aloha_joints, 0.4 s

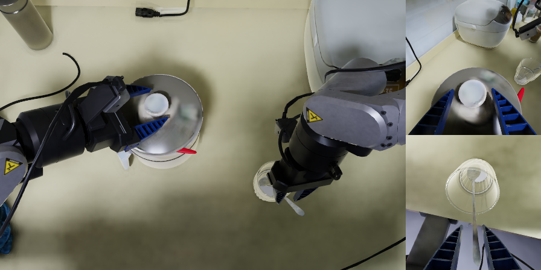R joints 76 -157 -69 -103 57 -65 123, 271 -184 148, -32 7 -94, 19 -97 -14, 32. L joints -22 55 -17 -116 -98 -46 -60, 431 82 238, 45 -76 -47, -86 -50 -1, 62. Camera 167 3 874, 31 -2 -95, -1 -100 2
[-0.379, 0.965, -0.291, -2.023, -1.706, -0.804, -1.048, 0.61, 1.329, -2.740, -1.201, -1.790, 1.003, -1.131, 2.138, 0.32]

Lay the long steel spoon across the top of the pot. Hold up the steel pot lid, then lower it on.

[-0.389, 0.948, -0.306, -2.011, -1.723, -0.798, -1.048, 0.61, 1.341, -2.743, -1.194, -1.789, 1.013, -1.118, 2.135, 0.31]
